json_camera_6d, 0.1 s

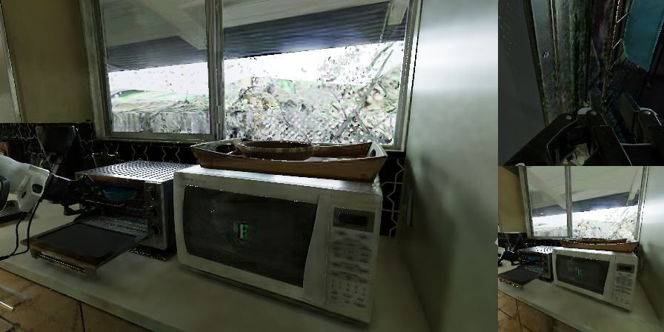R -498 123 820, 59 41 70, 20 -91 36, 28. Camera 447, 0 -98 -19
{"arm": {"position": [-0.498, 0.123, 0.820], "rotation": [-0.780, 0.071, 0.622, 0.203, -0.911, 0.358], "gripper": 0.028}}

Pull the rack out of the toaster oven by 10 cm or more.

{"arm": {"position": [-0.482, 0.133, 0.858], "rotation": [-0.779, 0.073, 0.623, 0.210, -0.906, 0.368], "gripper": 0.029}}
